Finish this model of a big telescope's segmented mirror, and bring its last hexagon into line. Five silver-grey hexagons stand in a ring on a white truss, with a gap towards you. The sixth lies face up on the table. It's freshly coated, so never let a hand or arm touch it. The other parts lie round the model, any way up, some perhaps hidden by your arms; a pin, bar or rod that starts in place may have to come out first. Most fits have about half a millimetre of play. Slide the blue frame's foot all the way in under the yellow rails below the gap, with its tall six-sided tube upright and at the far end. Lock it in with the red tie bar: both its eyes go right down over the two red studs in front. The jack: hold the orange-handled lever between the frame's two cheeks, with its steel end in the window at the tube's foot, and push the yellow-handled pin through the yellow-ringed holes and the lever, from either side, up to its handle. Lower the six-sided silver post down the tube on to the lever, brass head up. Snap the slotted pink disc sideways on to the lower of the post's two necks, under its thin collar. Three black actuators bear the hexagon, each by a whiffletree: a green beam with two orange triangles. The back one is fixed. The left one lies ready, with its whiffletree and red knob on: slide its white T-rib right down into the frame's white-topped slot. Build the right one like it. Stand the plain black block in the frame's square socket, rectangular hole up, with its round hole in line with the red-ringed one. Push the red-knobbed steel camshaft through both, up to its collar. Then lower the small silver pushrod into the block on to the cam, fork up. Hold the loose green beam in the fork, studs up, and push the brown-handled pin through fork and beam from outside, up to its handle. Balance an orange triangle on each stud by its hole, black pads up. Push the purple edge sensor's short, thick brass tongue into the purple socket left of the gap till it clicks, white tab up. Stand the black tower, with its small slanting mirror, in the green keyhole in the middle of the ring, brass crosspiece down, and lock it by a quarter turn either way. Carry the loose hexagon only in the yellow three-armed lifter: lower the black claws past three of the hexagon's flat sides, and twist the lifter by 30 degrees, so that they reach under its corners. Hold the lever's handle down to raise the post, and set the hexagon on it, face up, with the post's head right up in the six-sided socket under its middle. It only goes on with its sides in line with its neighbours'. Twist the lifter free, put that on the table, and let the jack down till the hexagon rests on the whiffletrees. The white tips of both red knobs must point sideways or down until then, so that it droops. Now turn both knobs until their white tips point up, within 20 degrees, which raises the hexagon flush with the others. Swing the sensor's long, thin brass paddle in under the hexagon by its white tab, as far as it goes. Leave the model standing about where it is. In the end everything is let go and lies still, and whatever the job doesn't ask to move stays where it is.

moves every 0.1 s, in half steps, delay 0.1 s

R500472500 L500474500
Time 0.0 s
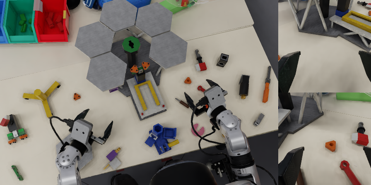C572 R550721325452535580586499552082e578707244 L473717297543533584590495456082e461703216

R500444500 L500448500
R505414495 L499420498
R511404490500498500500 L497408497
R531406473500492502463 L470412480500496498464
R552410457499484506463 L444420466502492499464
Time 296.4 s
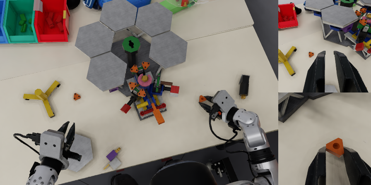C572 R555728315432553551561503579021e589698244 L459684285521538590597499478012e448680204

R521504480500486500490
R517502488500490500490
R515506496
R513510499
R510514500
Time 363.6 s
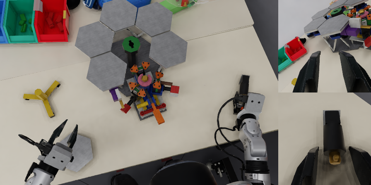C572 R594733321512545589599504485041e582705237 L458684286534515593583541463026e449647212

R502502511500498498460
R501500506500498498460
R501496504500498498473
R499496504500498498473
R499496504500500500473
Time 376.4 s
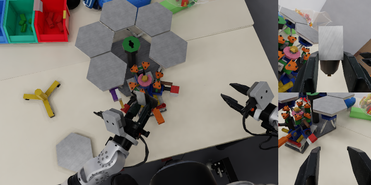C572 R562685311430538561567504574037e600682242 L509676301544503590576445465028e454694235

R509496506 L486510550485464527490
R507498504 L486510550485464527490
R504500501 L483508553485464527490
L482510555487464528490
L481510559487462530490
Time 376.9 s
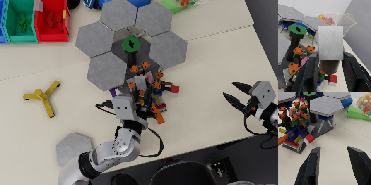C572 R563685312432538562569504573037e600681242 L507676314516519597592462493028e460688252

L478506565489462530490
L474506574489460530490
L470508579489460530490
L469508583491464527490
L467506585494468525490
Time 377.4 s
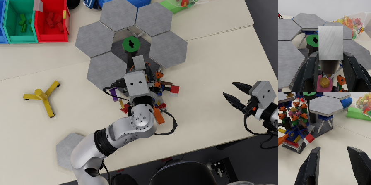C572 R563685312432538562569504573037e600681242 L502678330486527595596482519028e469681263

L472506573495474521490
L474504566496478517490
L476502558496482516490
L479498551499484512490
L483496543500488510490
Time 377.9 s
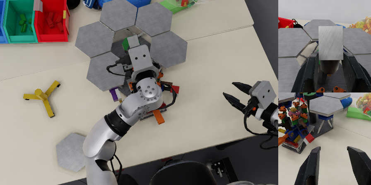C572 R563685312432538562569504573037e600681242 L498680343472529592595492531028e476676268

L486494532502490509490
L490496524502492509490
L495498519502494507490
L496498517502496507490
L496496517504496507490
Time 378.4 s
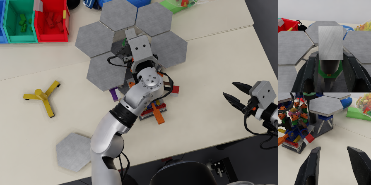C572 R563685312432538562569504573037e600681242 L495682348466530589593496536028e481673269

L496496516504496507490
L498494516504496507490
L499492512503498505490
L501492506
L500490502
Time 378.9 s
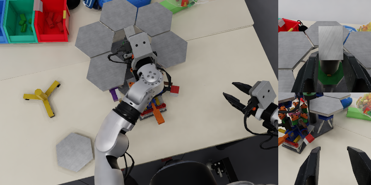C572 R563685312432538562569504573037e600681242 L495684350465529589593497538028e484672270

L501488502503500505490
L501488502503500505490
L501488502503500505490
L504490501
L502492500
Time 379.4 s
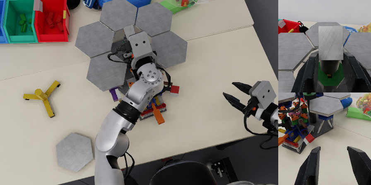C572 R563685312432538562569504573037e600681242 L495683351464528589592498538028e484672270

L502496500
L502496500
hold
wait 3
L500488498
L503476497502500499490
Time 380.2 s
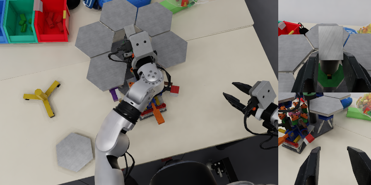C572 R563685312432538562569504573037e600681242 L495682351464527589593499538028e484672270

L503486497503502497490
L499504498
L496516499501500494490
L496520499
L496512499
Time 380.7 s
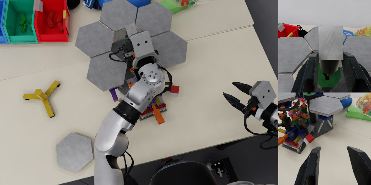C572 R563685312432538562569504573037e600681242 L496681350465526590593497537028e483672270

L498506500
L498508500
L496508499
L496508499
L498506500
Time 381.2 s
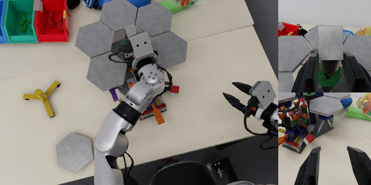C572 R563685312432538562569504573037e600681242 L496681350465526590593496537028e483673270

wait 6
L498502500
L498506500
L500506500
L502506500
L502506500
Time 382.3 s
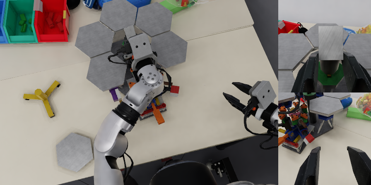C572 R563685312432538562569504573037e600681242 L495683350465526590593496538028e483674270

L502508499
L504510499
L504514499
L504512501
L504514499
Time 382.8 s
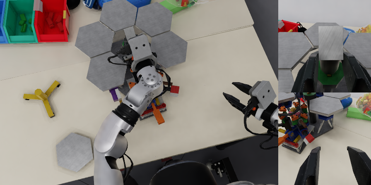C572 R563685312432538562569504573037e600681242 L495684350465525590593495537028e483675269

L504516499
L504514499
L504514499
L504512499
L504508499
